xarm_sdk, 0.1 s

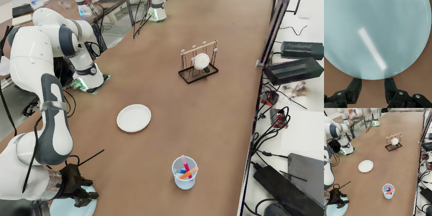R 470 -543 26, 13 29 -95, -89 45 2, 40. Camera 889 -582 738, -36 56 -75, 89 43 -11
arm.set_servo_cartesian([469.5, -542.5, 25.6, 178.9, 18.5, -117.4])
arm.set_gripper_position(531)

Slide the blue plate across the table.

arm.set_servo_cartesian([467.5, -556.4, 30.1, 180.0, 16.0, -115.0])
arm.set_gripper_position(533)
